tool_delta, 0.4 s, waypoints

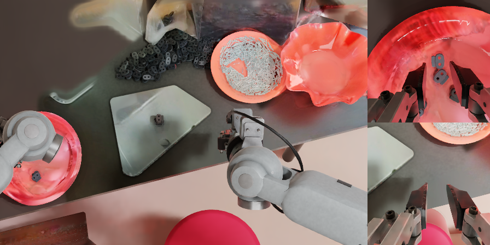R 115 1248 388, 0 87 49, 100 0 1, 26. L -384 1327 363, -30 94 13, 41 0 91, 27. Camera 1376, 0 95 31, 100 0 0

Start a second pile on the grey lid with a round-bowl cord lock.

R500500500500500500501 L500502510499501501499
